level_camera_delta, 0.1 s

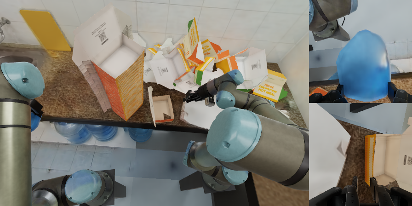R 223 799 499, -56 82 10, -83 -55 -10, 25. L -432 535 266, 0 100 0, -99 0 16, 71. Camera 914, 3 86 51, 100 -4 0

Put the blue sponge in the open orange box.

R500500500500500500501 L527498513500506500490
